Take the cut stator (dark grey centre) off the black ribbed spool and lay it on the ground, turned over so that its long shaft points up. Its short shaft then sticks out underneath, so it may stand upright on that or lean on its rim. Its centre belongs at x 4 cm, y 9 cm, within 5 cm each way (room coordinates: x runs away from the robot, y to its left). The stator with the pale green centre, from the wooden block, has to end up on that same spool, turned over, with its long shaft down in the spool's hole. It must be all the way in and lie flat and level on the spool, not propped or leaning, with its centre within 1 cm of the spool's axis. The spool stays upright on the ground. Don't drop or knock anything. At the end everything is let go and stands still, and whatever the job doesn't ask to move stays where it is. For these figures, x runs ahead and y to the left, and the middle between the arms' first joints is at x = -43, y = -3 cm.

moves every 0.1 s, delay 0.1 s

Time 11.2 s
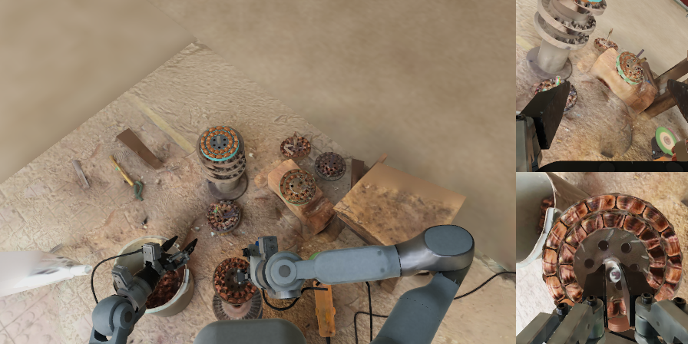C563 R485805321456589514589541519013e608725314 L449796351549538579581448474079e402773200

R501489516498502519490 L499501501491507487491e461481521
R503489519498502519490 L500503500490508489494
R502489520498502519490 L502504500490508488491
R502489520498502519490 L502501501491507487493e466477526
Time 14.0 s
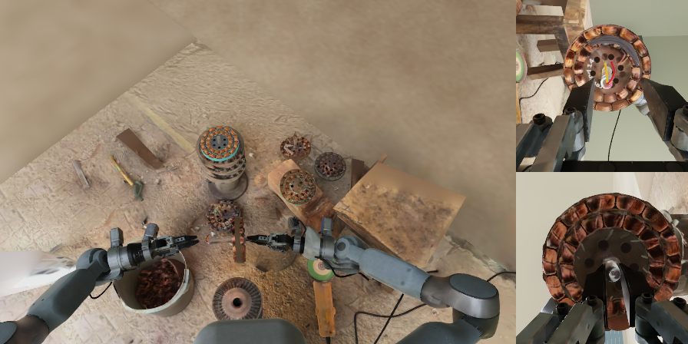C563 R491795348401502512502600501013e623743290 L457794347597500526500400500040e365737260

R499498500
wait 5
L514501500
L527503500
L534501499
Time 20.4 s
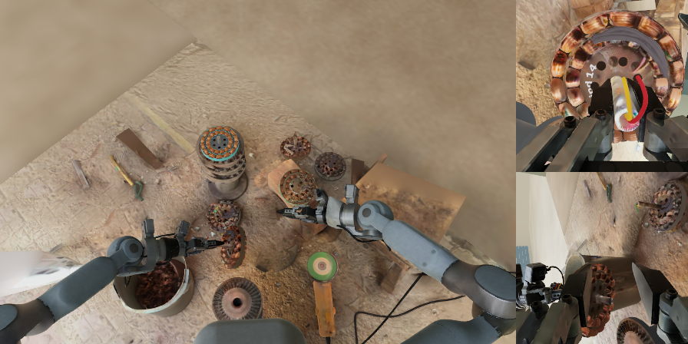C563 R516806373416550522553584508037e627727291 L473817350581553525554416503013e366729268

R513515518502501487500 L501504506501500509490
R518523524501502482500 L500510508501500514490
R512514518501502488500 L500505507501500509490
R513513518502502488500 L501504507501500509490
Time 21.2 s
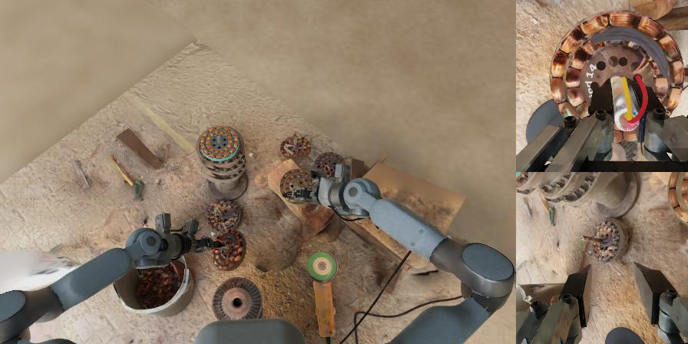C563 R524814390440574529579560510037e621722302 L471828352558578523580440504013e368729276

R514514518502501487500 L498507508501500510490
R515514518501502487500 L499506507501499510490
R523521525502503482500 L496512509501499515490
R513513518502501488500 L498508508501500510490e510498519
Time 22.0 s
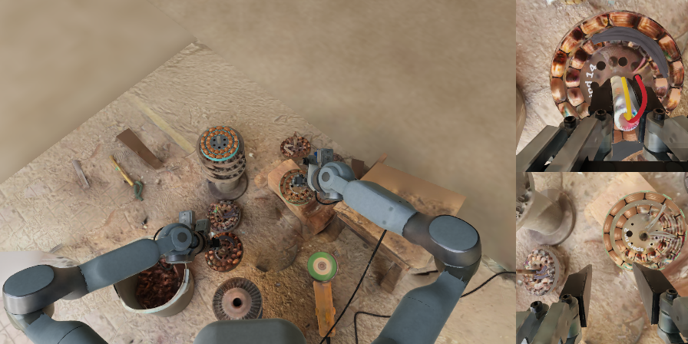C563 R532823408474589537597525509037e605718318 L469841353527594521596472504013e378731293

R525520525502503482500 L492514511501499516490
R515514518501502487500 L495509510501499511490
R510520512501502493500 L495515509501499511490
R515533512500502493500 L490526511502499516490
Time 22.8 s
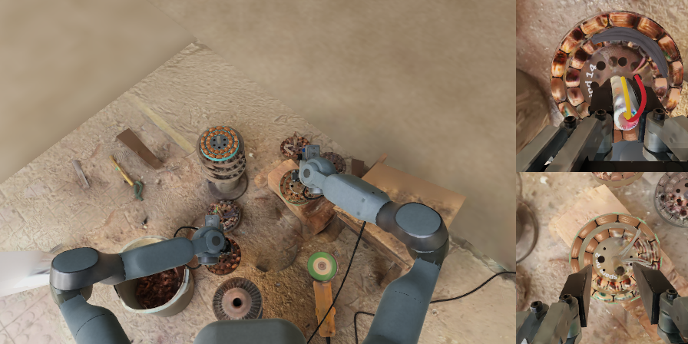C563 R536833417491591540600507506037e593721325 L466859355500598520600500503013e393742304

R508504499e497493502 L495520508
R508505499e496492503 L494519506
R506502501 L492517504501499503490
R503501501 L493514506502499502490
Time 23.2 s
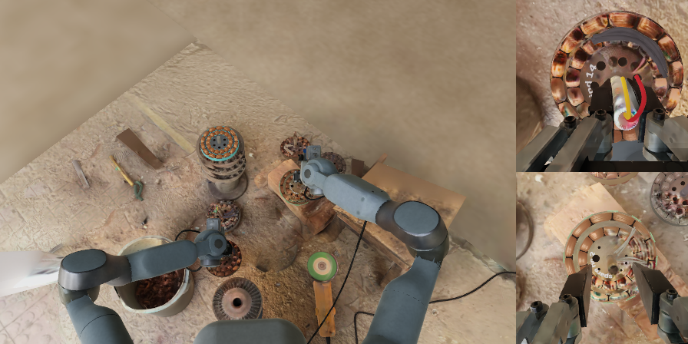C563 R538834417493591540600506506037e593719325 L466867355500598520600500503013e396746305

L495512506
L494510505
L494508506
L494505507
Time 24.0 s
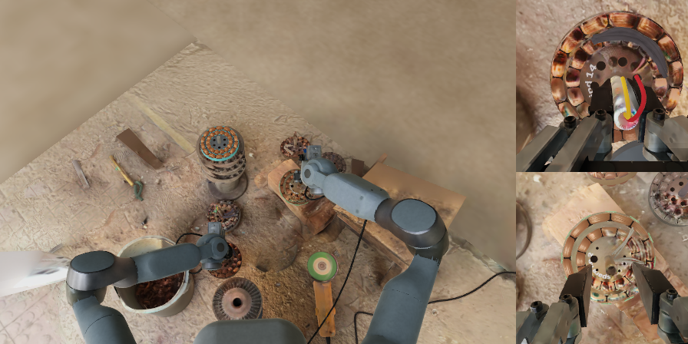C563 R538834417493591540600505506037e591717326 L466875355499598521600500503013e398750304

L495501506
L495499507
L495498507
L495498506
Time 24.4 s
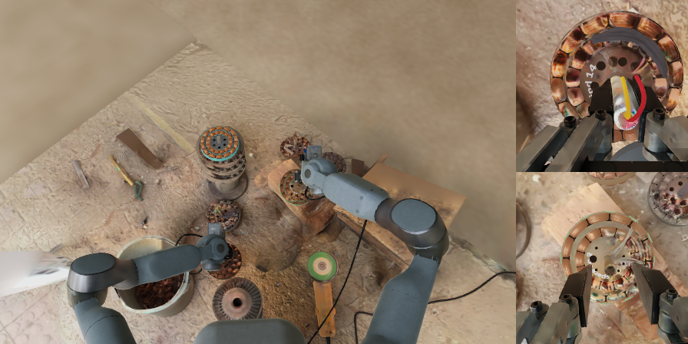C563 R539834417493591540600505505037e591717326 L466876355500598520600500503013e398751304

L495498507
L495499506
L497499503
L499499501
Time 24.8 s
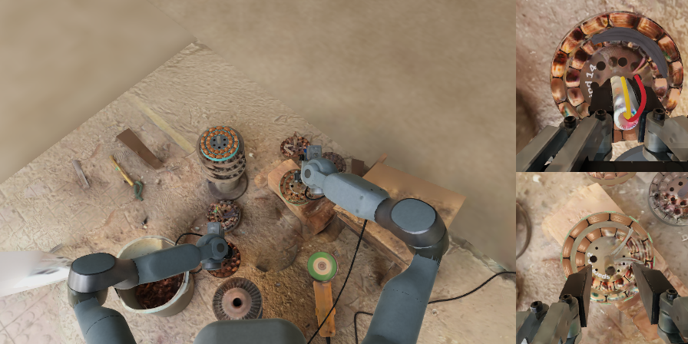C563 R538834417493591540600505505037e591717326 L465875357498598521600501504013e399751304

hold
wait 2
L500499501500500500529
L500499501500500500529
L499501498500500501523
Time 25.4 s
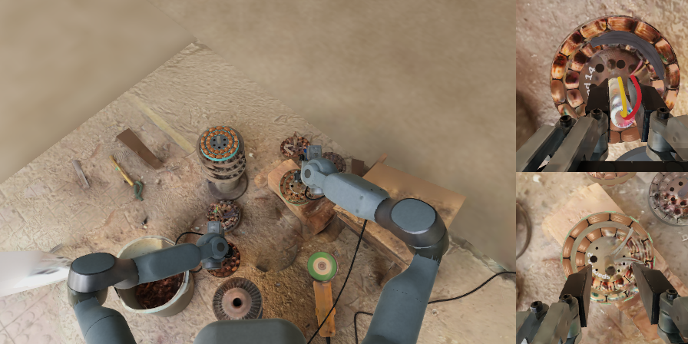C563 R538834417493591540600505505037e591717326 L465874358499597523600501504025e399751304

L497506492498500501507
L499505493
L499503497
L499502498
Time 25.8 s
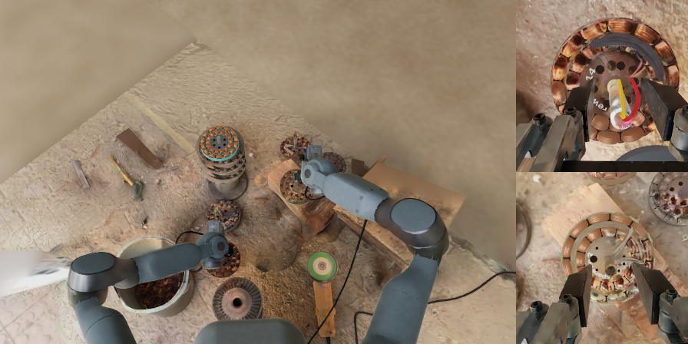C563 R538834417493591540600505505037e591718326 L465874358498598522600501504040e398750304

R499511500501500501500 L499491498
R498523500502500503500 L500480499
R499532499 L500468502
R500533501 L502463503
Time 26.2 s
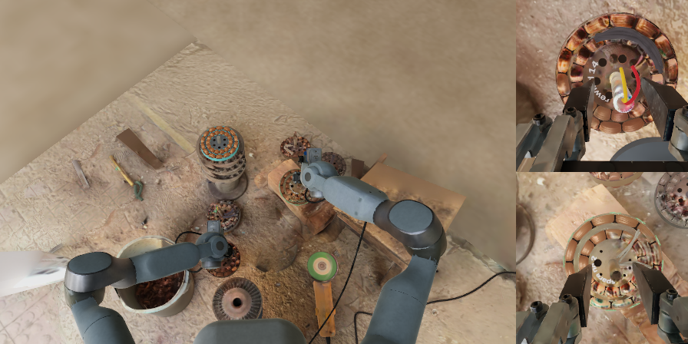C563 R537839418490590542600508506037e590720326 L464870356497598521600502505040e397749304

R499526503500500500500 L502467503
R501520503 L502472503e491494495
R503516502 L500475502e491496494
R501513502 L501479501
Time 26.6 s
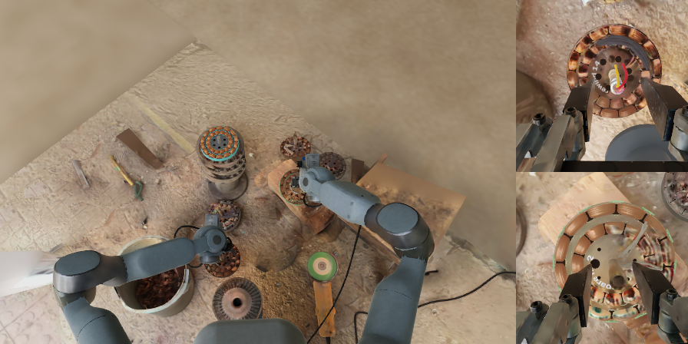C563 R536848419490590542599509506037e586726327 L465858357497598521600502504040e393744303

R501510501 L501483500
R501508501 L500486502
R501506500 L500491502
R501504499 L500492502
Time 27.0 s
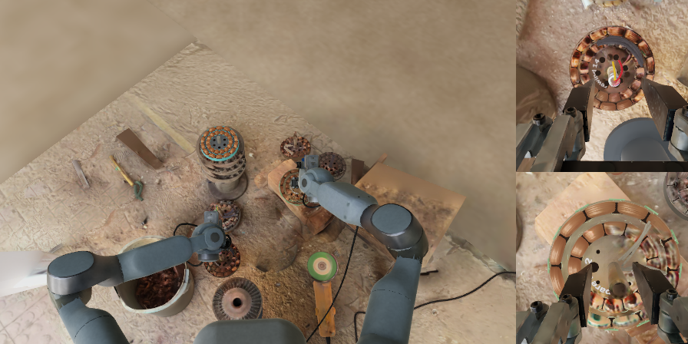C563 R536852420490590542599508506037e584729328 L465852357498598521600501504040e391742302

R501502499 L499491501
R501502500 L499490502
R501502499 L499491502
L500491502
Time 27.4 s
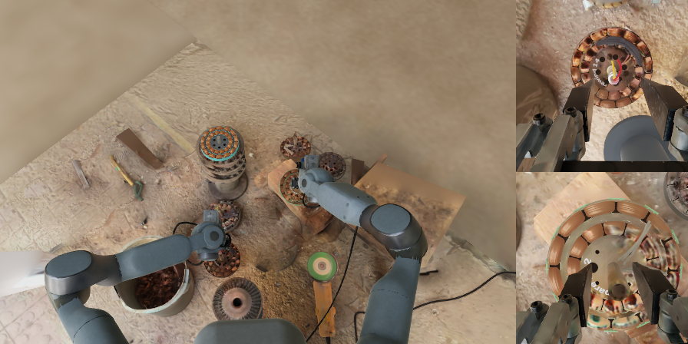C563 R536852420490590542599508506037e584729328 L465850357498598521600501504040e391741302

L499493501
L499496501
L499498501
L499499501
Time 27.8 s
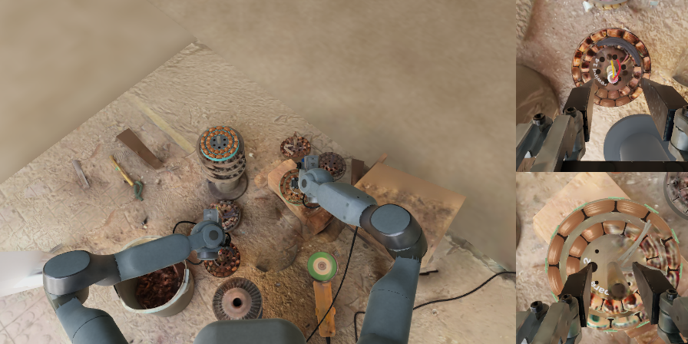C563 R536852420490590542599508506037e584729328 L465848357498598521600501504040e390741302

L499499502
L499499501
L500499501
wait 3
R500500500500500500463
R500500500500500500463
R500500500500500500476
R499500500500500501488
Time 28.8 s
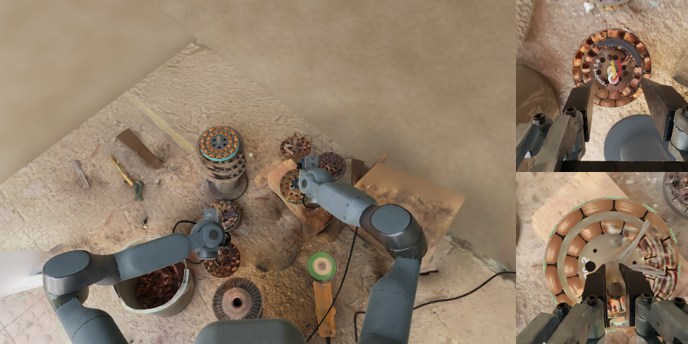C563 R537852420490590542600508506013e584729328 L465848357498598521600501504040e390741302

R499500500500500501488
R499500500500500500488
R500491498
R501483496
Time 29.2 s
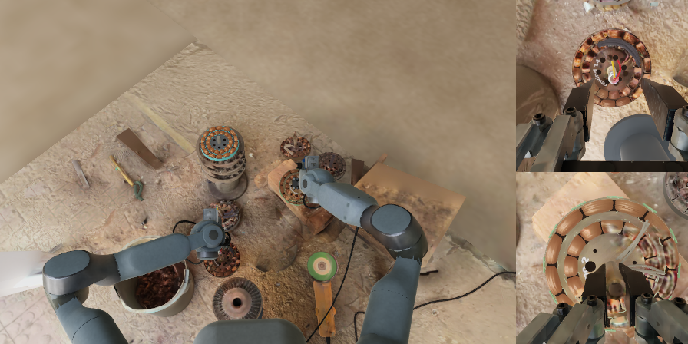C563 R537852419490590542600508506013e585729327 L465848357498598521600501504040e390740302

R502472496 L501495500501500496500
R502460502 L503491500501500492500
R497454501503500506490 L503487500501500489500
R491454496502499510490 L506484500500501486500
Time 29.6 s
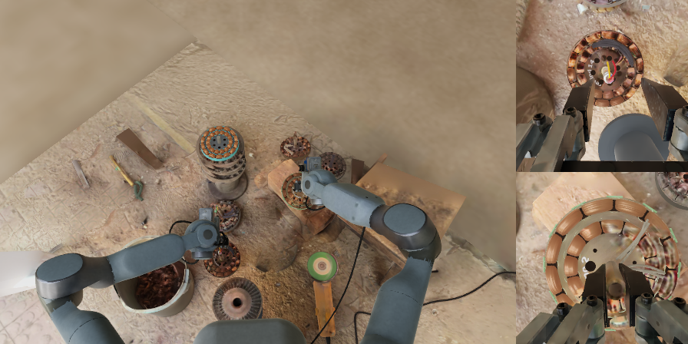C563 R539846414490592539599508506013e591724326 L466845357506597522600493505040e387739299

R490464495501499510490 L504488499500500489500
R485469492501499513490e526494484 L503486500501500488500
R481469489500499518490e530498479 L508482498501500484500
R480469485500498520490 L504480499501499483500
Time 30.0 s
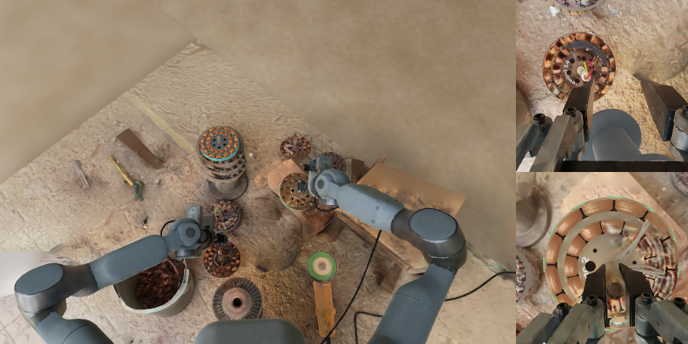C563 R535834406472589536596527507013e603719319 L469837358527593523596471504040e378736290

R481470483500498519490 L507480498500500482500
R481470482499498520490 L505481499500500482500
R480469483499498520490 L504481500501500483500
R479469484499498520490 L503482500501500483500
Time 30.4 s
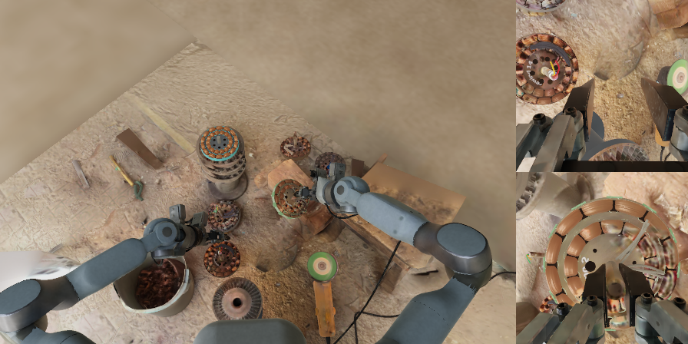C563 R531828397452582532587548508013e613719311 L473829358549584524586449503040e372733282

R479468484499498521490 L504481499500500483500
R479468483499499521490 L503482499500499483500
R480468483499499521490 L504482500500499483500
R479467482499498521490 L503484499500500483500
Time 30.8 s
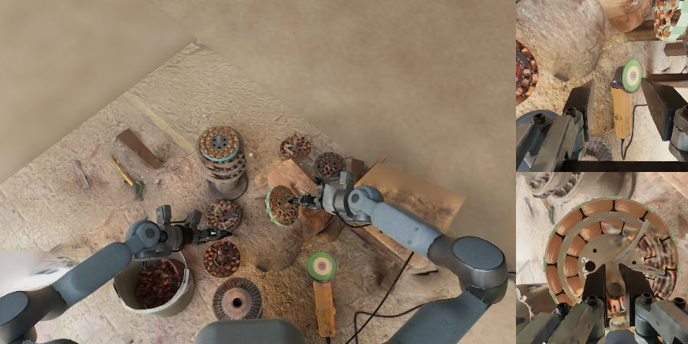C563 R524820386430566527570571507013e620721303 L477818358571565525567426503040e369733275

R479466482500498521490 L503483500501500483500
R480466482500498521490 L502483500500499483500
R480467481499498521490 L503483499500499483500
R480467481499498521490 L503483499500500483500e501501501
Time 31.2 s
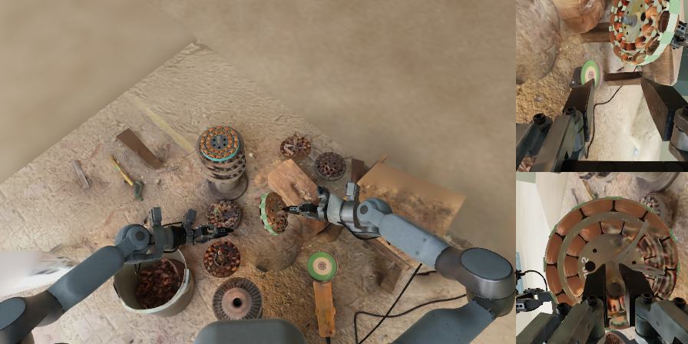C563 R519813377416549523551586506013e623724298 L480810358585546526548412501040e368734272

R480466481499498522490 L503484499500500483500e502502504
R481465481499498522490 L503485500500500483500
R482466481498498521490 L504484499500500483500
R484467482498499520490 L504486498500500484500
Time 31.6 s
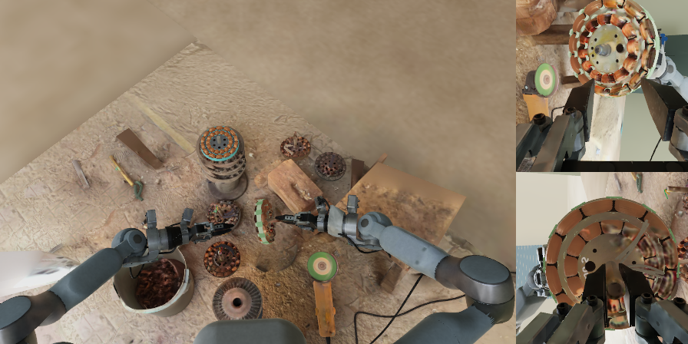C563 R512804365404523518524597503013e624728296 L482799358595519526520402500040e369736274

R484467483499499520490 L505486498500500485500
R486470488500499517490e495505505 L503490499500500489500
R488474492500499513490e495502507 L502494499500500492500
R493481499500499508490 L500498499500500496500e502498506
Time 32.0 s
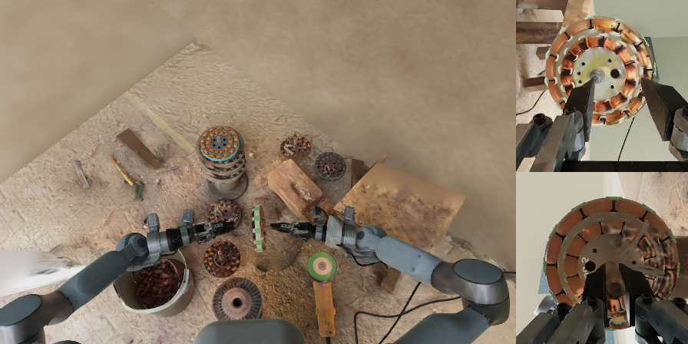C563 R508799358401506515506600500013e623731296 L484793358596502526502400499040e371740275

R497482505501500505490 L500501499e501496505
R497483506502501504490
R497483506502501504490
R497483505501500504490
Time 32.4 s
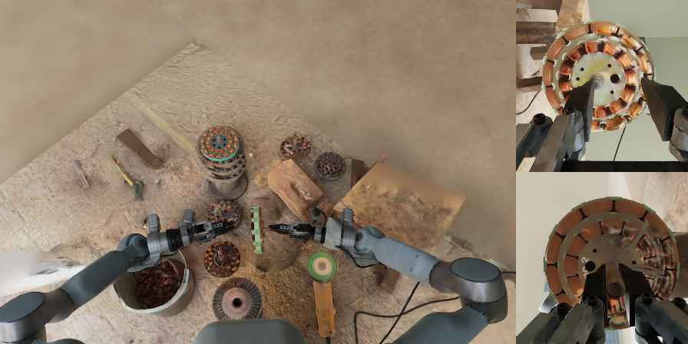C563 R507799358401505515505600501013e623731297 L484794358596501526501400499040e372740276

R497484504501500504490
R497486505502501503490
R498490504
R499495501
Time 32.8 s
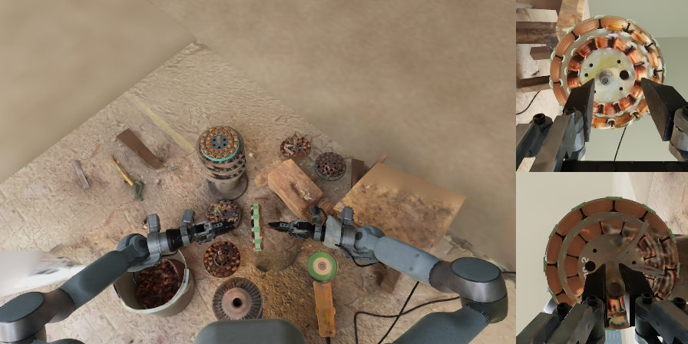C563 R507795359401502516502600501013e623731297 L484794358596501526501400499040e372740276

R500498500
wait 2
L510503499
L517505498500499499500
L516504496
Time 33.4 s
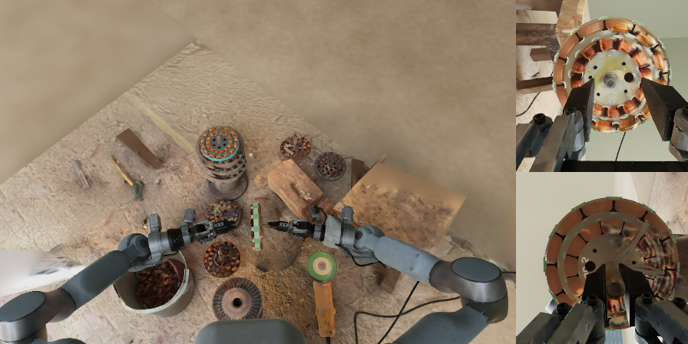C563 R507795359401502516502600501013e623731297 L487794359596500527501400499040e372741277

L513503497
L512502500
L513501499e503498508
L510501499e502496508
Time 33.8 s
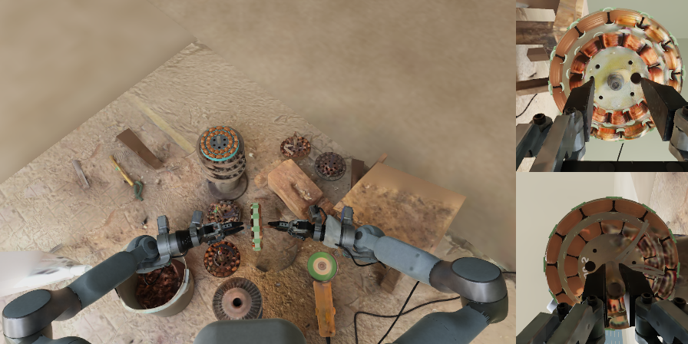C563 R507795359401502516502600502013e623731297 L492795358596500528500400500040e374742279

L509500498
L507500499
L507500499
L508500500
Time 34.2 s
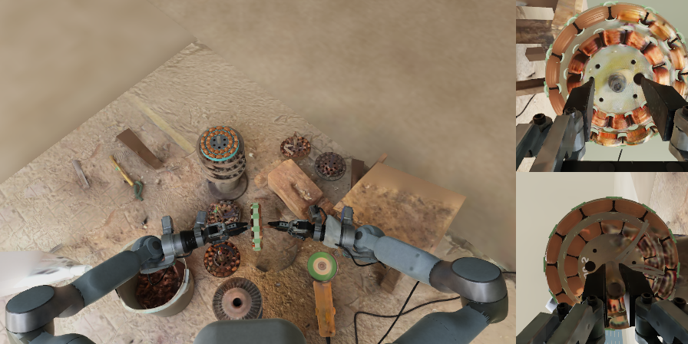C563 R507795359401502516502600502013e623731297 L494795358596500527500400499040e375742281

L507500499
L504500499
Le500496504
Le500496504
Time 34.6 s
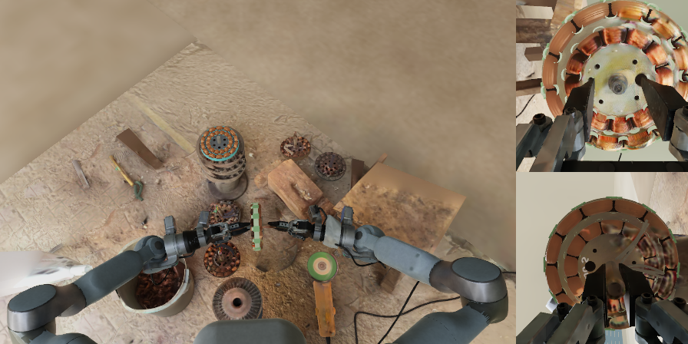C563 R507795359401502516502600502013e623731297 L496795358596500527500400499040e375742281

hold
hold
hold
hold
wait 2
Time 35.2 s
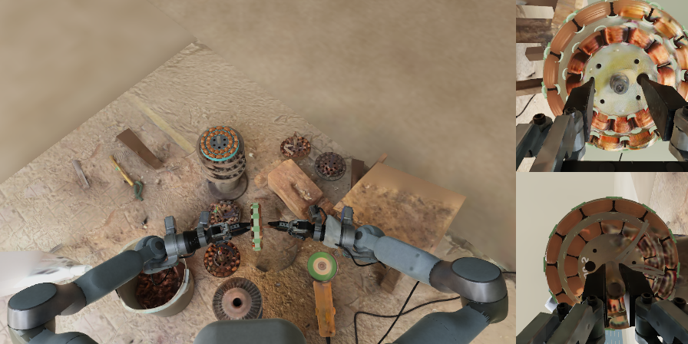C563 R507795359401502516502600502013e623731297 L496795358596500527501400499040e375741282

L500499501500500500461
L500500500500500500461
L500500500500500500473
L500501500500500500489
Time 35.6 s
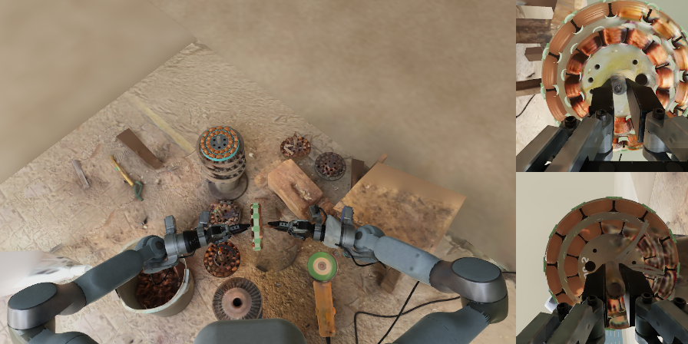C563 R507795359401502516502600502013e623731297 L496795358596500527500400499013e375741282

L500501500500500500489
L500500500500500500489
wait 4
R500500500500500500524
R500500500500500500524
R500501500500500500519
R501505499499500499505 L501498499
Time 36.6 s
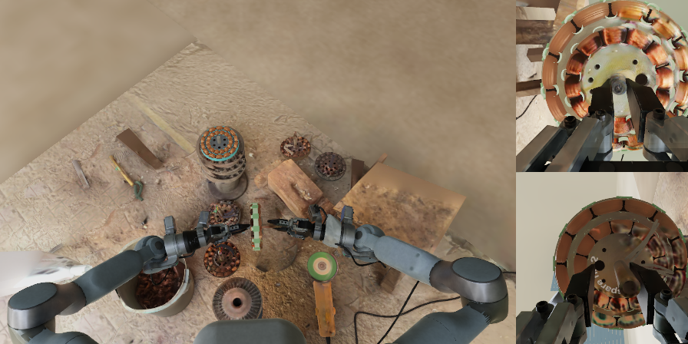C563 R506793359401500516500600502034e623731297 L496796358596501528501400500013e375741282

R501505500 L502497499
R501505500 L502497499
R501505500 L501497499
R501504500 L501497499
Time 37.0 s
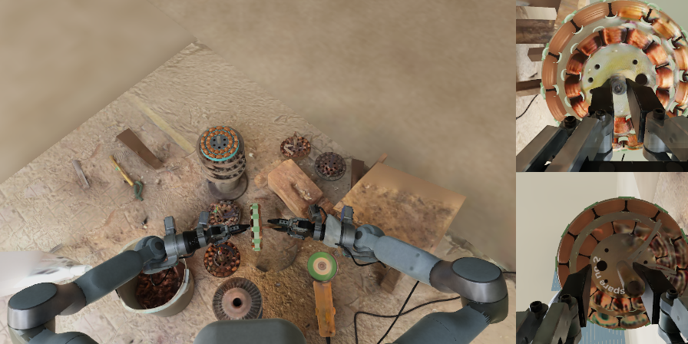C563 R506793359401500516500600501038e623731296 L496796358596501527501400500013e375741282

R511504500 L501497500
R521504500 L501497501
R534504502 L500498502
R540505502 L498499503
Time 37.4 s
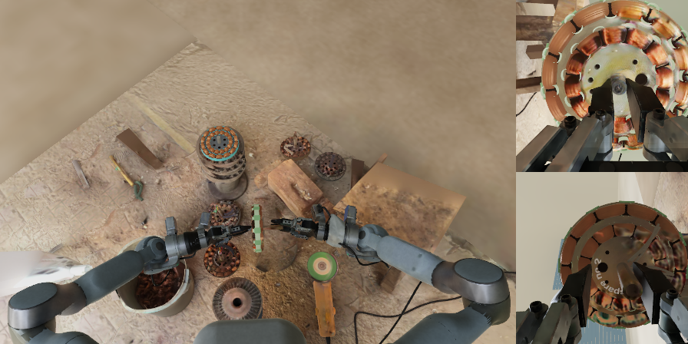C563 R512793359401499515499600501038e624730295 L497796357596501526501400500013e375741282

R536506502 L498499503
R534510495500497495505 L497500499500499504490
R535516487500494491505 L498499495500500506490e493485498
R530514491499496492500 L501494494500501504490e494485500
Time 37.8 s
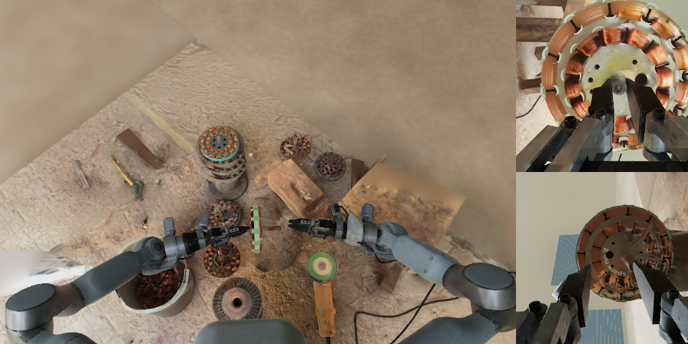C563 R524793358401502512502600502040e626728292 L495798357596506527506400501013e374740281

R522516485499493491510e502485502 L502495490500501509490
R517520476500489488510e500482505 L499499484500500514490
R518522475500488485516 L498497480500500516490
R518520475499488485511 L501495479500501516490
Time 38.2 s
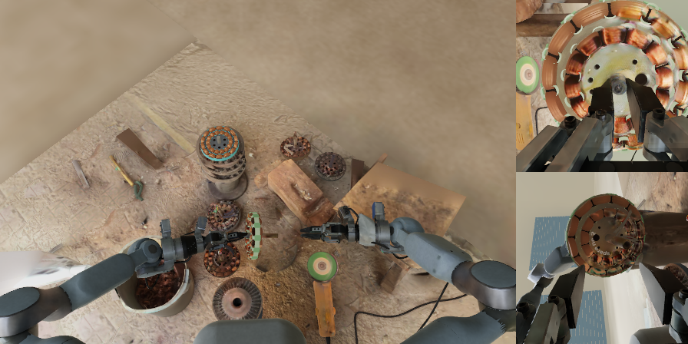C563 R532798351401515500515599504052e627722292 L493801352593524527524403502013e370732277

R519519475500489486515 L502493479500501516490
R518519473500488486511 L501495479500501516490
R516518473499489487514e493473514 L501496479500501516490
R515518475499489487510 L501497479500501516490
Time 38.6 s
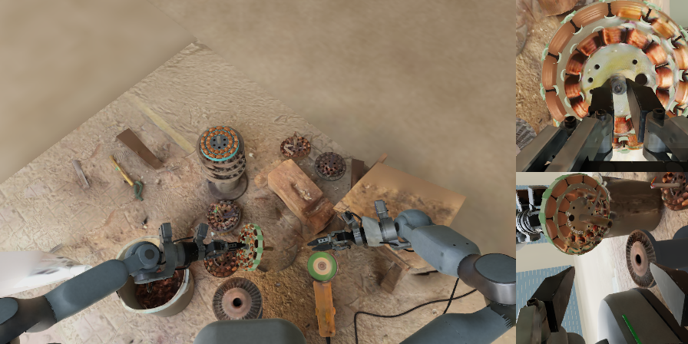C563 R538804342407533485532594509069e627714294 L491803344584548527549413503013e366725271

R514516479499491489509 L501497479500501516490
R510512485499494493505 L500497479500501517490
R507509490499497496500 L500498479500501517490
R505507494e491487511 L500498480500502517490
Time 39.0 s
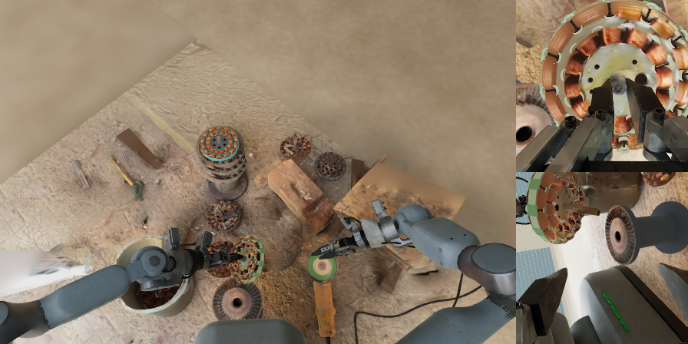C563 R542807336413543475541590513080e624707298 L488806334566571525572431505013e365721271

R504506495e489484514 L500499481501502517490e505504513
R506507494499499497500 L500498481501501517490e508506518
R505506495 L500499481500501517490
R504505496e491490510 L500501479500502517490
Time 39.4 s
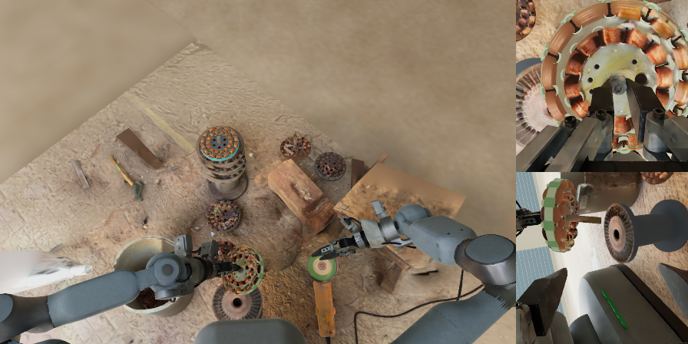C563 R542807336414543475541590513080e622704301 L486807327548585523586450506013e367721277

R503504497e486487515 L499501482501501518490
R503503497 L497502482501501518490
R502501500 L497503481500502518490
Re487489513 L495503481500501519490e537506546
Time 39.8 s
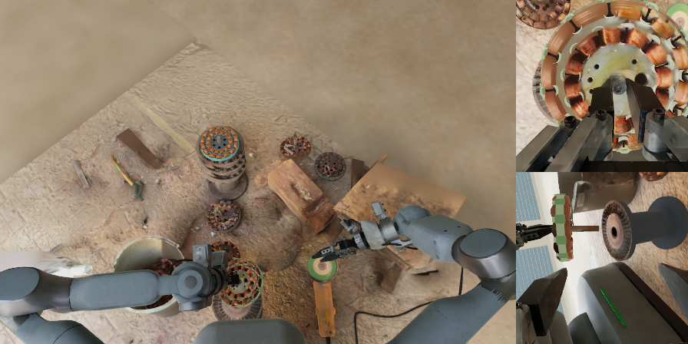C563 R542808335414544474542590513080e619702304 L485809319524594522596474505013e377723293

Re484487516 L495507484500501518490e541504544
R502501500 L497510486500501514490
L495510492500500511490
L495511498501500507490e520486518
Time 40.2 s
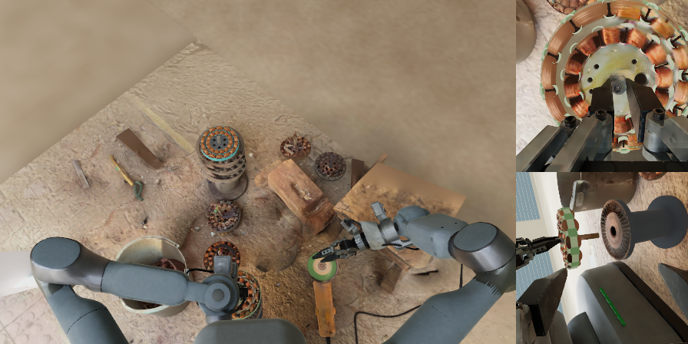C563 R543809335414544474542590513080e616699307 L484812311504598520600496504013e391724309

Re485490513 L497511502501500503490e513481513
Re484490514 L494510503501500503490
R502501499 L493509503501499503490
L496508502
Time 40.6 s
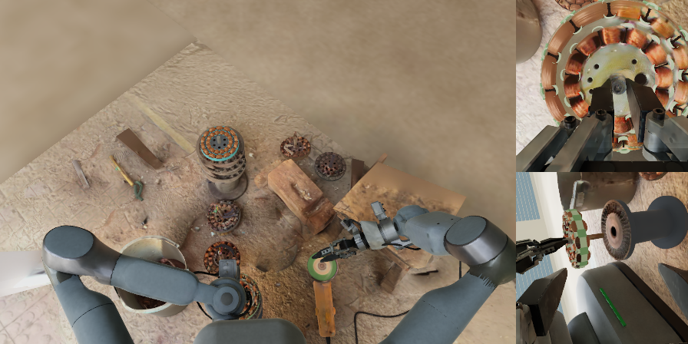C563 R543808335414544474542590513080e613697310 L483815310500598521600499504013e397720314

L496508502e508488507
Re489494509 L496509502e510485508
Re488494510 L494506504501500503490
L494503504
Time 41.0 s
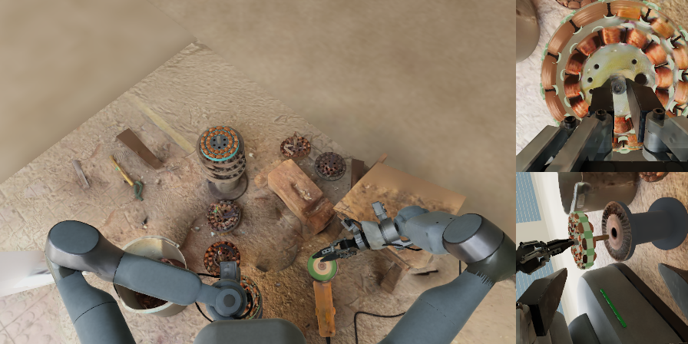C563 R543808335414544474542590513080e612697311 L484818310500598520600499504013e399717315

L496501503
L496500503
L496500503
L496500503
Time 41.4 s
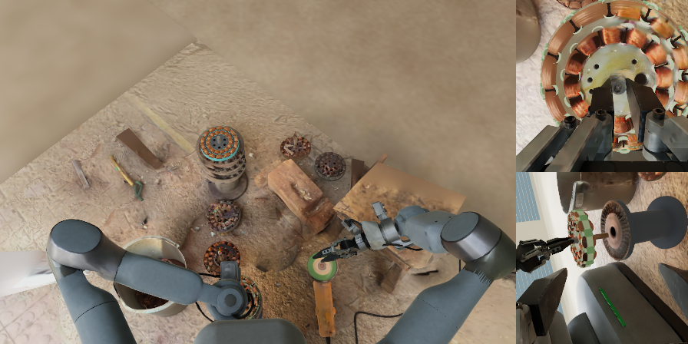C563 R543809335414544474542590513080e611696312 L483819310499598520600501504013e399717316

L497500503
L498500502
hold
hold
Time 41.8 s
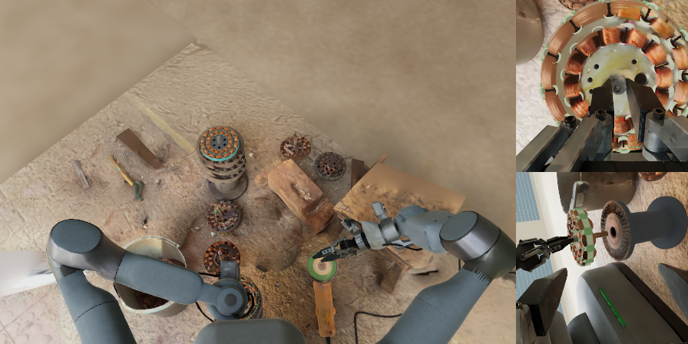C563 R543808335414544474542590513080e610696312 L482819311498598521600501504013e400717316

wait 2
L499506500
L499512500
L500518498
L500520497
L500522497e508504505
